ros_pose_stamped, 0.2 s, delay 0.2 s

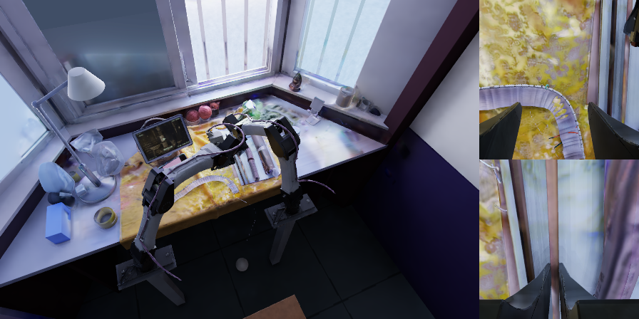R 369 -216 32, 35 -3 -94, -8 -100 0, 6. L 280 -95 129, 69 -11 -71, -7 -99 9, 60. Camera -423 92 1101, 56 -22 -80, -37 -93 0
right_pose: {position: {x: 0.3690, y: -0.2162, z: 0.0323}, orientation: {x: 0.983, y: -0.040, z: 0.180, w: 0.006}}
right_gripper: {position: 0.0064}
left_pose: {position: {x: 0.2799, y: -0.0954, z: 0.1294}, orientation: {x: 0.925, y: -0.015, z: 0.375, w: 0.055}}
left_gripper: {position: 0.0597}

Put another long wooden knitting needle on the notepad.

right_pose: {position: {x: 0.3697, y: -0.2175, z: 0.0322}, orientation: {x: 0.983, y: -0.039, z: 0.181, w: 0.008}}
right_gripper: {position: 0.0000}
left_pose: {position: {x: 0.2802, y: -0.0960, z: 0.1283}, orientation: {x: 0.926, y: -0.016, z: 0.374, w: 0.054}}
left_gripper: {position: 0.0600}
